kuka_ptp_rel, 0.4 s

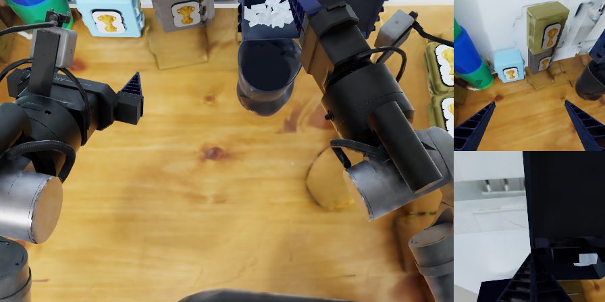R joints -23 -22 21 -105 -16 21 11, 552 -38 278, 90 43 -9, -9 -1 -100, 3. L joints -9 8 7 -137 14 84 92, 439 209 222, 79 -14 -59, -15 -99 3, 103. Camera 144 13 926, 27 2 -96, 8 -100 0

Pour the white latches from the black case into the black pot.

R: PTP_REL {A1 5.80, A2 2.31, A3 2.62, A4 11.05, A5 5.46, A6 -30.58, A7 -5.32}
R: GRIP(0.0)
